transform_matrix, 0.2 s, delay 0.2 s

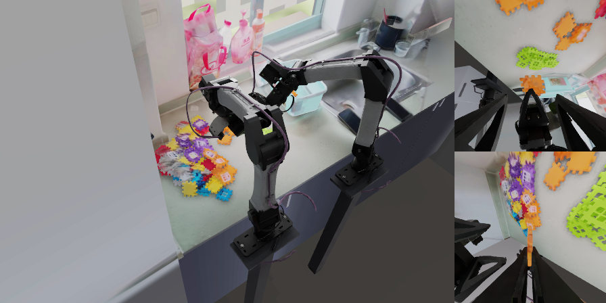R 306 32 175, 7 68 -73, -10 -73 -68, 5. L 310 92 205, 3 -57 -82, 99 -9 10, 71. Camera -376 655 1093, 52 -38 -76, -58 -81 1
right matrix: 0.993 -0.099 0.067 0.306 -0.118 -0.728 0.676 0.032 -0.019 -0.679 -0.734 0.175; gripper: 0.005
left matrix: 0.133 0.991 0.034 0.310 0.819 -0.090 -0.567 0.092 -0.559 0.103 -0.823 0.205; gripper: 0.071

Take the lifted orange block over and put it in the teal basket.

right matrix: 0.975 -0.127 0.182 0.324 -0.213 -0.766 0.607 -0.038 0.063 -0.631 -0.774 0.204; gripper: 0.000
left matrix: 0.353 0.932 0.083 0.299 0.791 -0.249 -0.559 0.121 -0.500 0.263 -0.825 0.221; gripper: 0.072
